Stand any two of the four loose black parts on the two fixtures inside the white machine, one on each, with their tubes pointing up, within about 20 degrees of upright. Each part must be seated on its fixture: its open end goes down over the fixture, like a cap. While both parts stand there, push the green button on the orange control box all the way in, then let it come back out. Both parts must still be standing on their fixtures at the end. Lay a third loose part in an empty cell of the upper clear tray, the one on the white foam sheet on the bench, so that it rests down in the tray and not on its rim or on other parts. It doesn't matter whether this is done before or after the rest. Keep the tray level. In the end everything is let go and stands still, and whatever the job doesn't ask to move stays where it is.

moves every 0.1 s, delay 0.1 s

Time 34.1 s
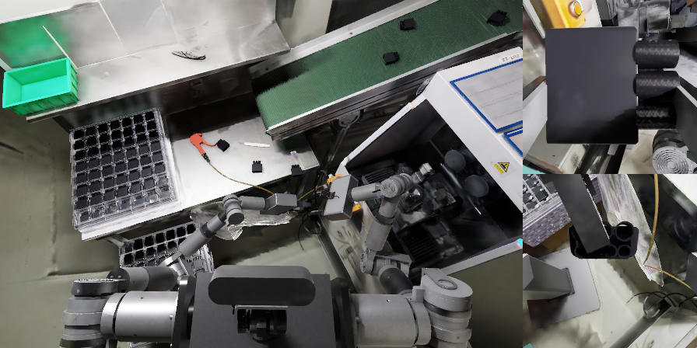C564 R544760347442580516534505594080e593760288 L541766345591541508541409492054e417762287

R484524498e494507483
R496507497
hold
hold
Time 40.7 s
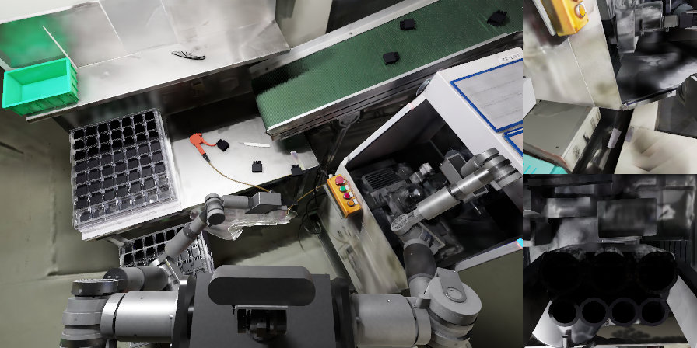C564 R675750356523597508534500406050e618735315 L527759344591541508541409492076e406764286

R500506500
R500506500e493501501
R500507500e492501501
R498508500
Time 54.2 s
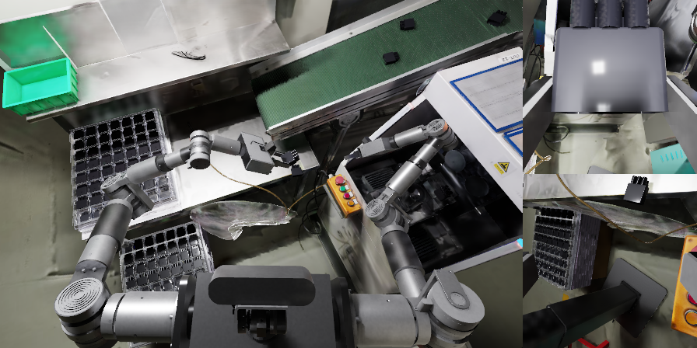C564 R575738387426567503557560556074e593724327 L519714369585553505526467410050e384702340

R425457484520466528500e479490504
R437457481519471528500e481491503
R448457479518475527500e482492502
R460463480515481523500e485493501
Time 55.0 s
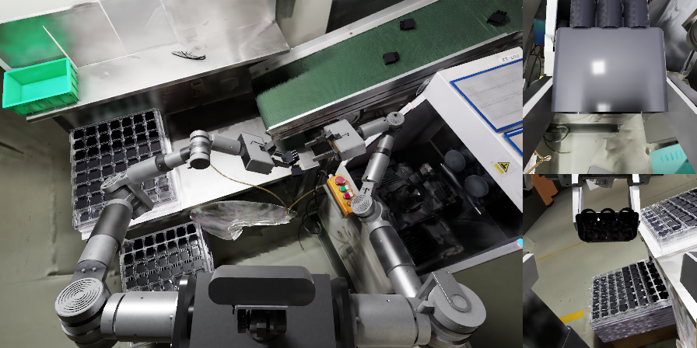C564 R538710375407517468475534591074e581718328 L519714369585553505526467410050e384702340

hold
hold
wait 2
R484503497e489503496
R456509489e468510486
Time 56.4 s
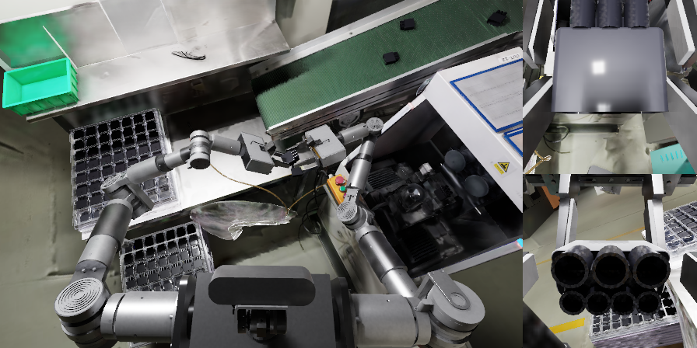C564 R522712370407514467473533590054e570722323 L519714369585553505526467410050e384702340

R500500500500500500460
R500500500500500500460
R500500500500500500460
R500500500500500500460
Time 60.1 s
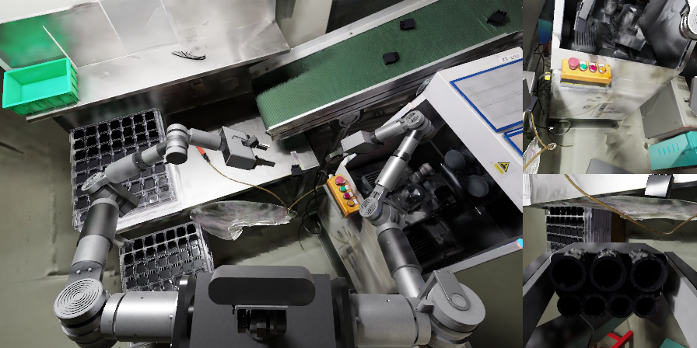C564 R578746391443582503581557513050e592723327 L506705369585553505527467410080e372697338

R588512505486538478490e527499502
R588507500489539479490e526499500
R586501495491538480490e525500499
R583496491493537481490e525499499
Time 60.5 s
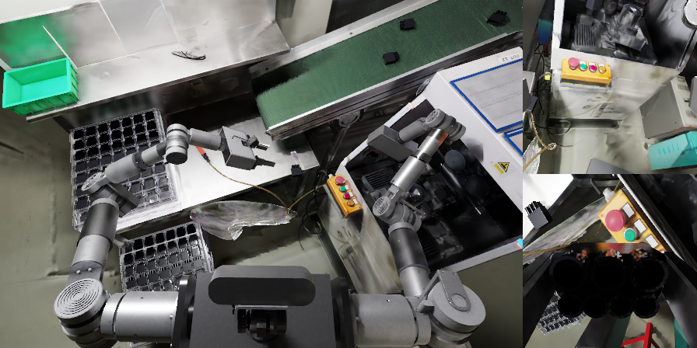C564 R615750391476597509585526453050e603723327 L506705369585553505527467410080e372697338

R576493488495535483490e523499499
R568490486497532485490e521499498
R559488485499528487490e518499498
R549488485500524489490e515499498
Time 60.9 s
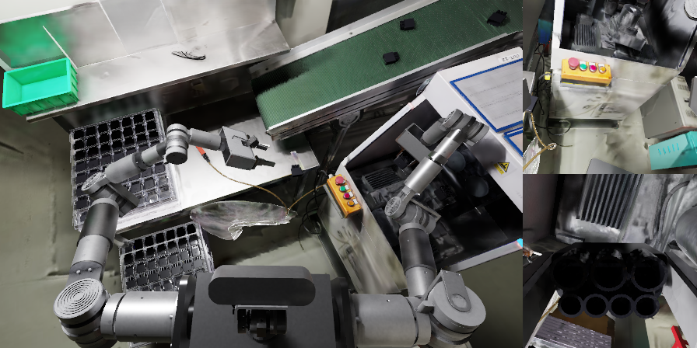C564 R644747385504600509555505417050e612722327 L506705369585553505527467410080e372697338

R540489486500520490490e512499498
R529492490500514493490e509499499
R515495495500507497490e506499499
R506498498e502500500
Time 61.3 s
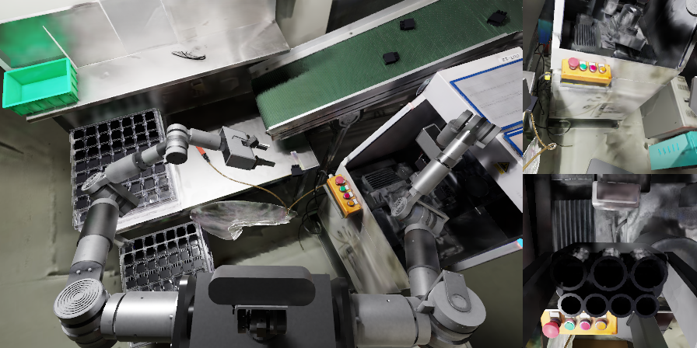C564 R657743381516598506536500407050e616722326 L506705369585553505527467410080e372697338

hold
hold
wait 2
R508503504500501499490e504498500
R524508511e512495500
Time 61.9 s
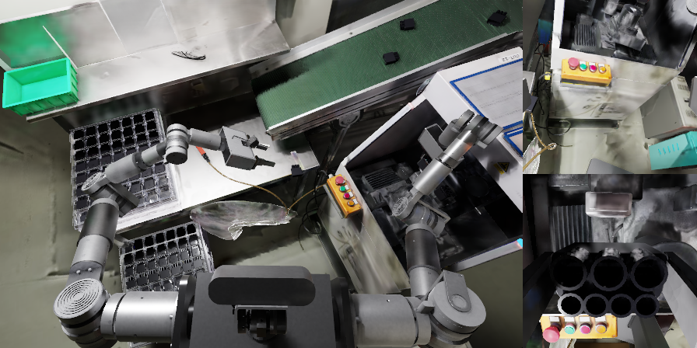C564 R659743382518598506535500406050e617721326 L506705369585553505527467410080e372697338

R527510511e514493500
R515505504e508497499
R504500500
hold
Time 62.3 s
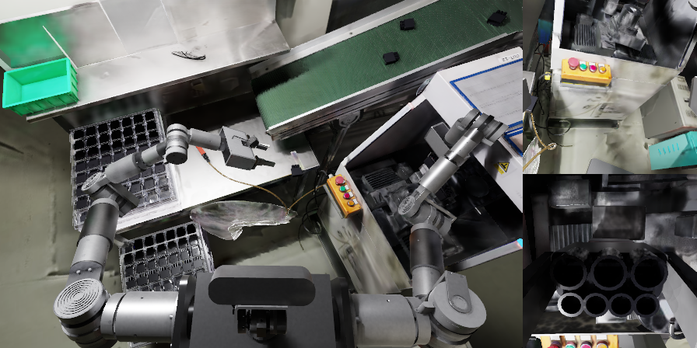C564 R666746385518598506535500406050e620720326 L506705369585553505527467410080e372697338

hold
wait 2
R499502499501501500490
R498504499
R498506499
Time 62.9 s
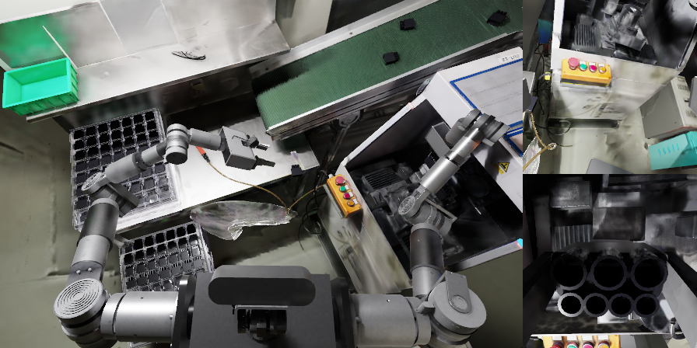C564 R666746384518598507533500406050e620720326 L506705369585553505527467410080e372697338

R498507499
R498507499
R499506500
R499506500
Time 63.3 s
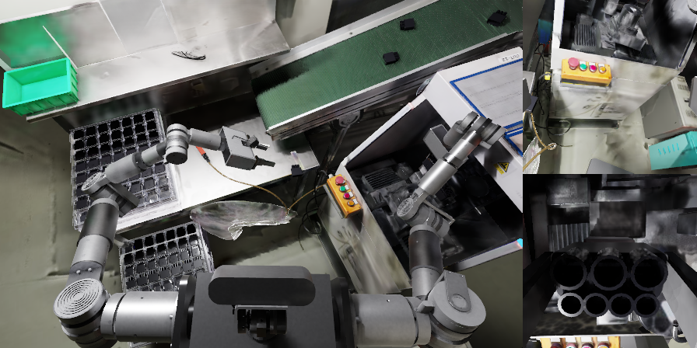C564 R665749384518598507533500406050e620722325 L506705369585553505527467410080e372697338

R499506500
R500507500
R500508500e504506495
R499508499e504507495
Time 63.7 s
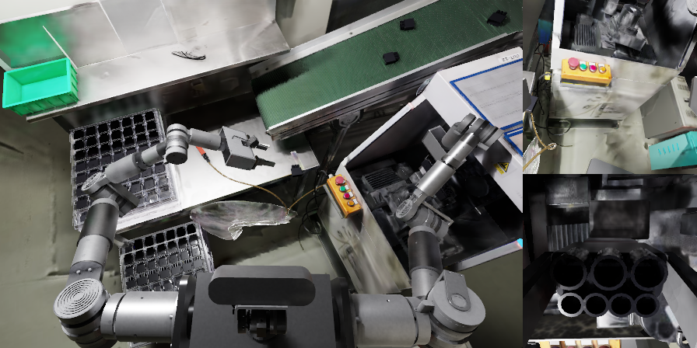C564 R665751385518598508534502406050e620724324 L506705369585553505527467410080e372697338

R500508498
R500505499
R499505500
R499506500
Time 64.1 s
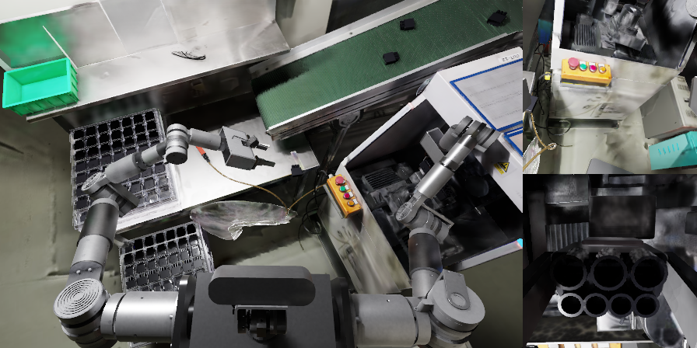C564 R665754384518598507533501406050e620725323 L506705369585553505527467410080e372697338

R499506499
R500504499
R500503500
R500504500
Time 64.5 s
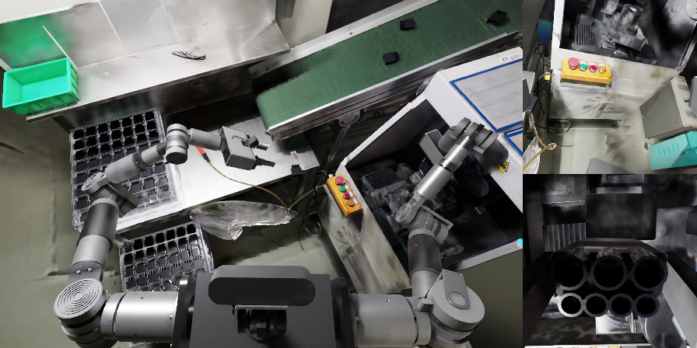C564 R665756384518598507533500406050e620726322 L506705369585553505527467410080e372697338

R499504500
R499504500
R500503500
R500503500
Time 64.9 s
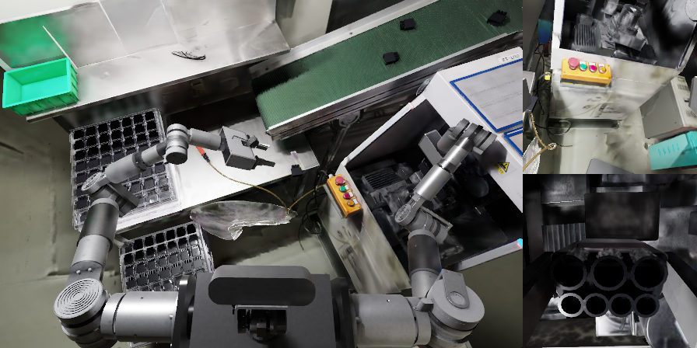C564 R665757384518598507533501406050e620727322 L506705369585553505527467410080e372697338

R500503500
R500503500
R500502500
R500502500e504503497
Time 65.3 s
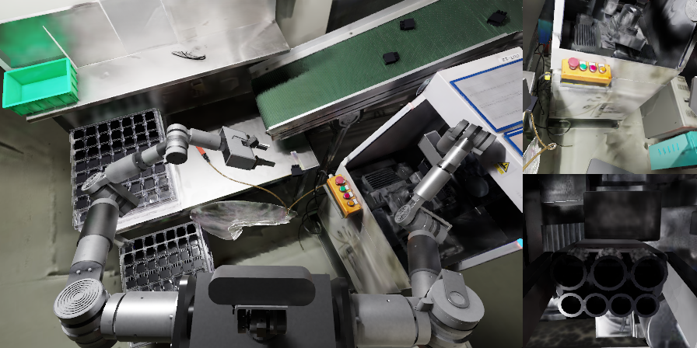C564 R665758384518598507533501406050e620728321 L506705369585553505527467410080e372697338

R499503500e504503496
R501503499
hold
R500502499
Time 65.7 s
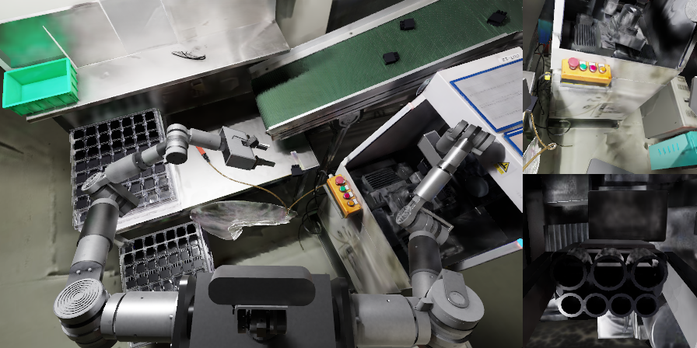C564 R665758385518598508534502406050e621728321 L506705369585553505527467410080e372697338

R500500500
hold
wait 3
R500501500500500500525
R500501500500500500525
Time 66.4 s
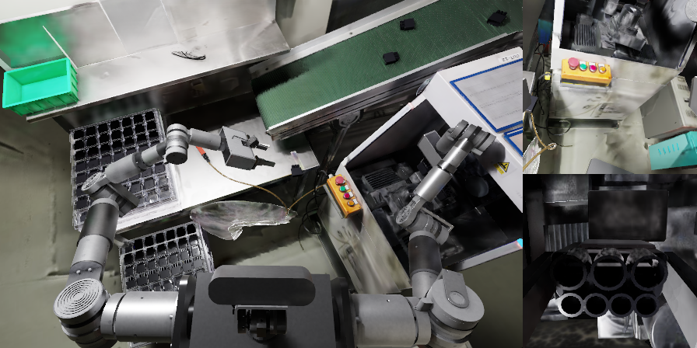C564 R665758385518598508534501406055e621728321 L506705369585553505527467410080e372697338

R499501499500500500518
hold
hold
hold
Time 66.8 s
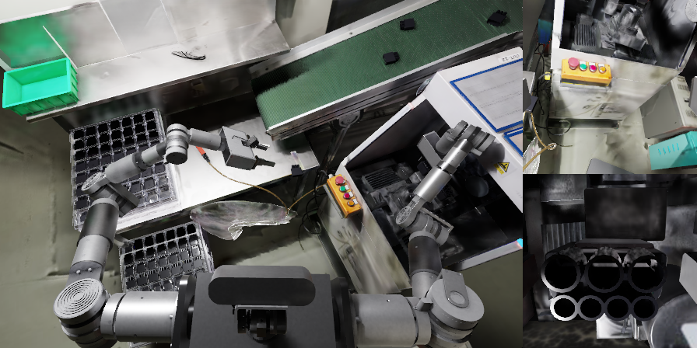C564 R665759384518598507534501406074e621728321 L506705369585553505527467410080e372697338

R498489499
R495478498
R492468499
R490463498
R490466498
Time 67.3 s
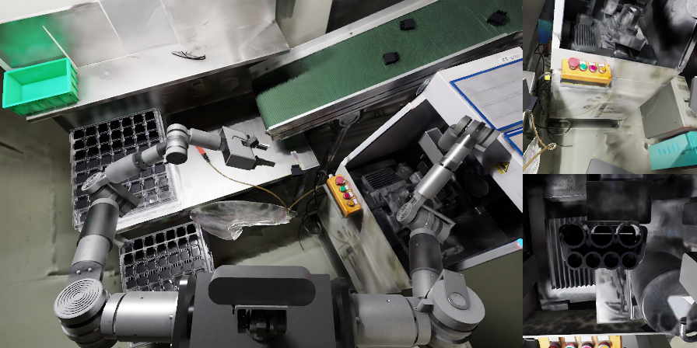C564 R661748383518598507533501406074e620724324 L506705369585553505527467410080e372697338

R491472498
R495485500
R499496501
hold
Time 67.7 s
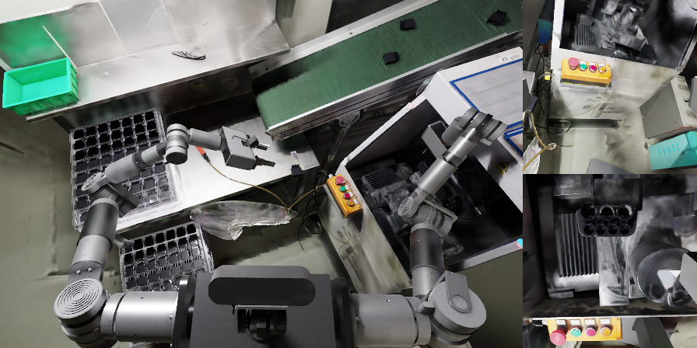C564 R659740382518598508533501406074e620720326 L506705369585553505527467410080e372697338

hold
hold
R497494499500500500460
R494489498500500500460
R493487498500500500460
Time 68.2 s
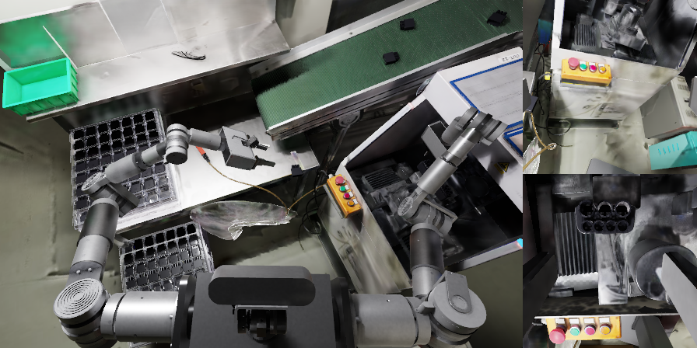C564 R658739381518598507533501406033e620720327 L506705369585553505527467410080e372697338

R494486499500500500466
R497492500500499500481
R499497500
hold
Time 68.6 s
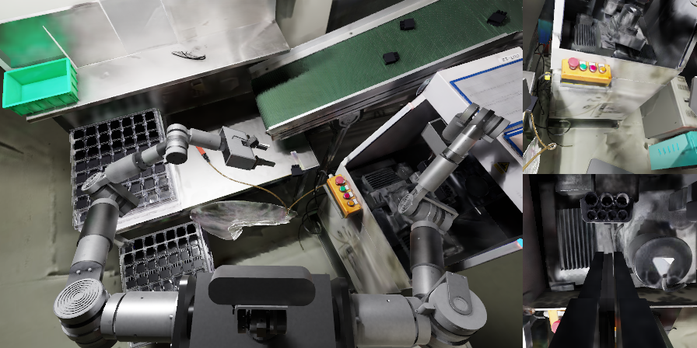C564 R656735381518598507533501406000e619718328 L506705369585553505527467410080e372697338

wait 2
R497502502500501499500e498502499
R489509507500501498500e494507498
R478519511500500496500e489514496
R467528514500500494500e484520493
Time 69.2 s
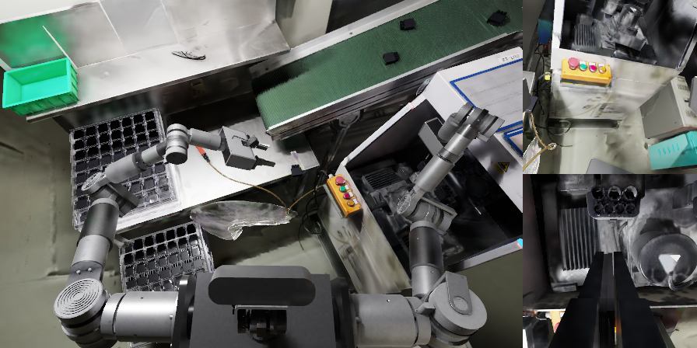C564 R652738384521597508532500405000e617721327 L506705369585553505527467410080e372697338

R456537516499500494500e481523491
R446545515499499494500e478526488
R437552511500498495500e476529485
R429558505500498496500e475530482
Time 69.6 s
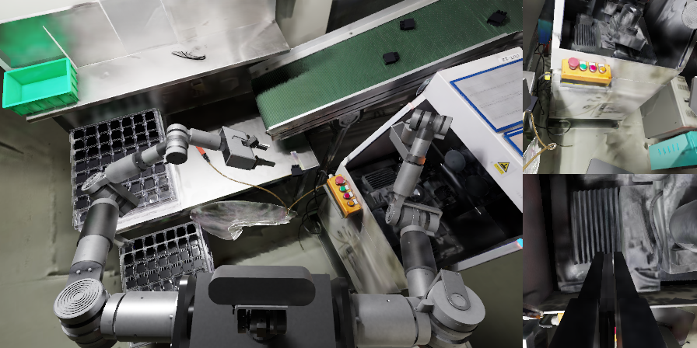C564 R630755391529595509532499405000e609731322 L506705369585553505527467410080e372697338

R427560498500498497500e476529480
R427560491e477527479
R428558484500498500500e478525478
R435551481500498501500e481522480
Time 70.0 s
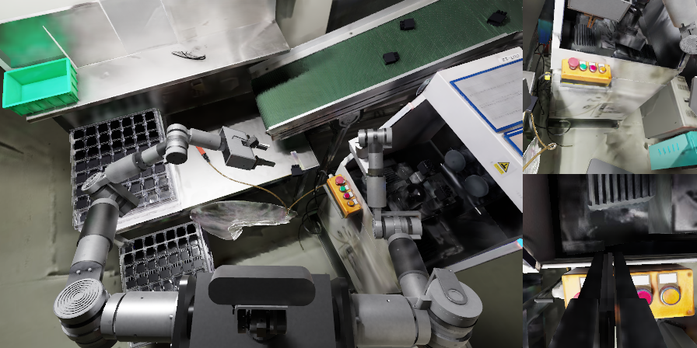C564 R599780389531594511533500405000e599741315 L506705369585553505527467410080e372697338

R446543479499499502500e484517482
R459533482e488513486
R476520488e493508491
R491507495e498503496
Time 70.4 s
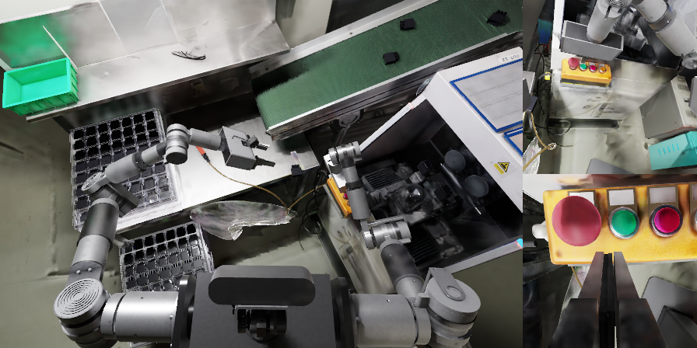C564 R582794383529595510534500406000e594747309 L506705369585553505527467410080e372697338

R498501499
hold
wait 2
R512512502e509504495
R536532504e523510488
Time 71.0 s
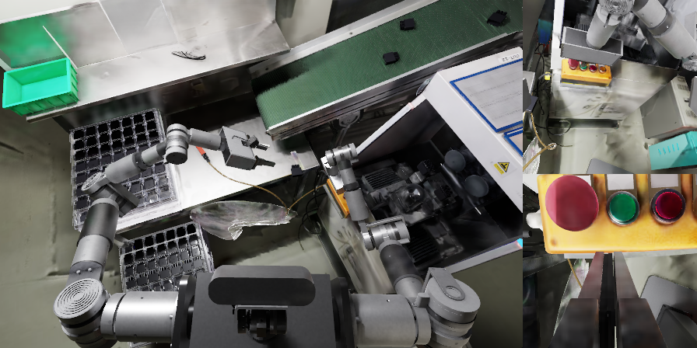C564 R582795383528595511534501406000e595748308 L506705369585553505527467410080e372697338

R545537502e526511486
R525519498e514506491
R507505497
hold
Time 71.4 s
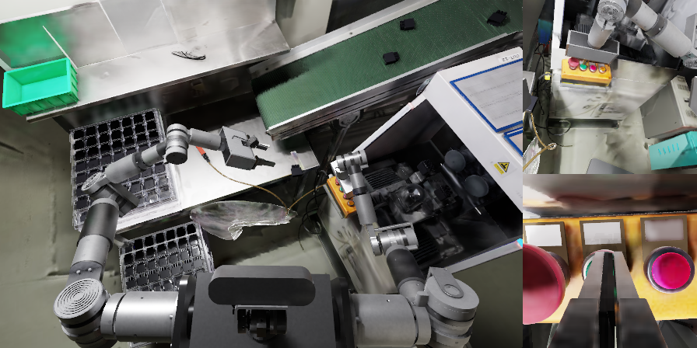C564 R594806383530595510533499406000e601751305 L506705369585553505527467410080e372697338

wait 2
R500500501
R500502500
R500503500
R500502500
R500502500
R500503500
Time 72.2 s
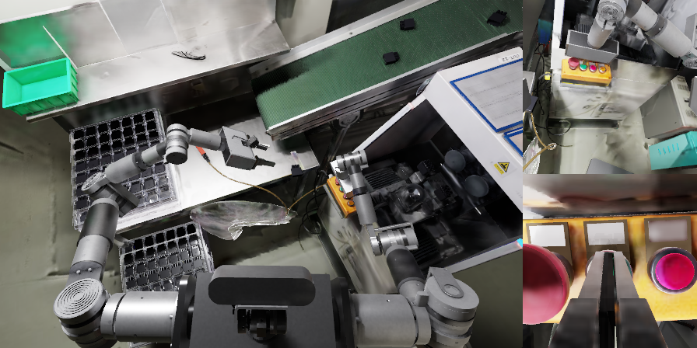C564 R594806384530595510533500406000e601751305 L506705369585553505527467410080e372697338

R500502500
R501502500
R500503500
R500503500501499501500
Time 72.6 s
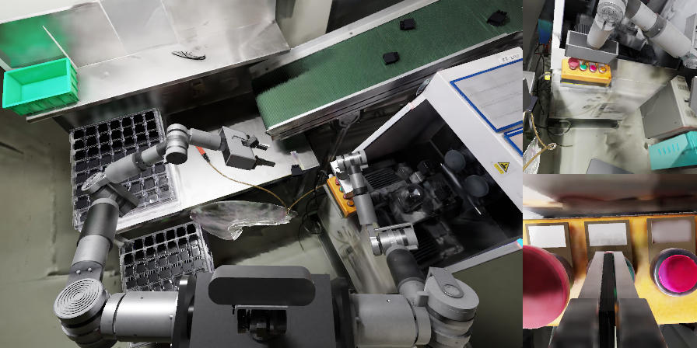C564 R594807384529595510533500406000e601751304 L506705369585553505527467410080e372697338

R500503499
R501503499
R500502500
R500502500
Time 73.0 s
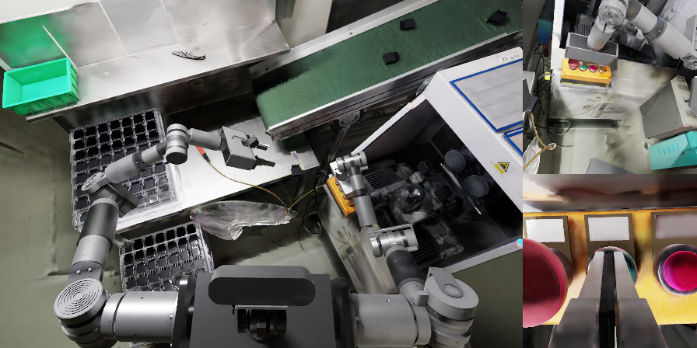C564 R593808384528595512534501406000e601752304 L506705369585553505527467410080e372697338

R500503500
R500503500
R500500500
hold
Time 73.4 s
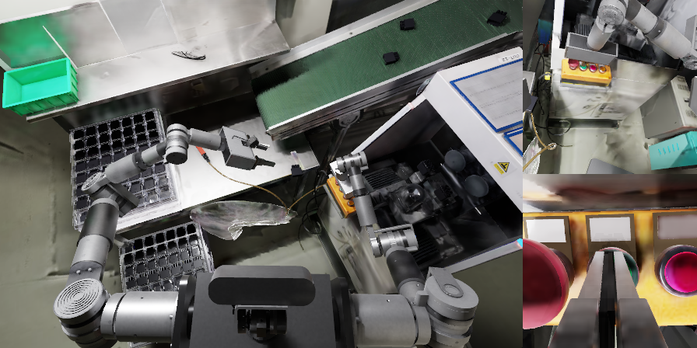C564 R593808384528595511535501406000e601751304 L506705369585553505527467410080e372697338

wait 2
R500480499
R500460499
R496452502
R493453501
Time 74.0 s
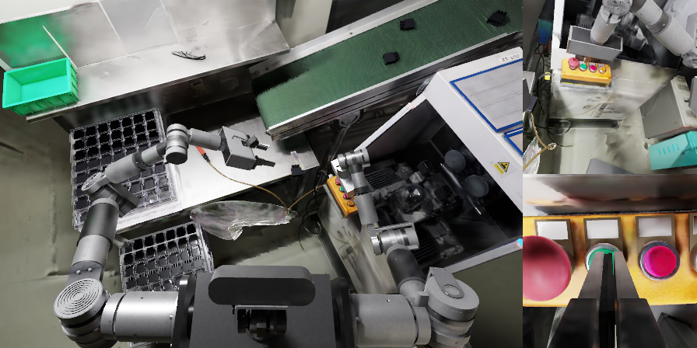C564 R593796382529595510534500406000e601749307 L506705369585553505527467410080e372697338

R489457499501500500540
R487462499501500500540
R492479500501499500540
R497494502501499500538
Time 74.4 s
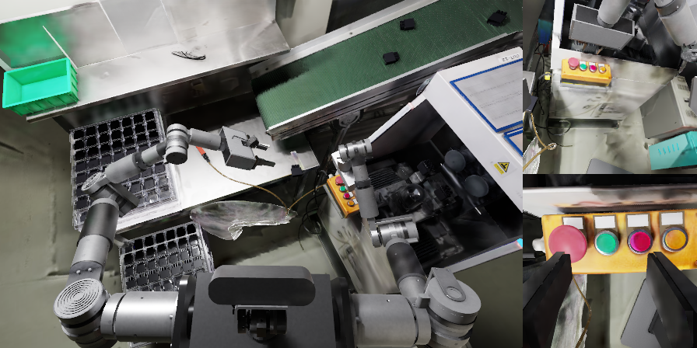C564 R589781382528595511534501406050e600745311 L506705369585553505527467410080e372697338

R500500500500500500525
R500500500500500500505
hold
hold
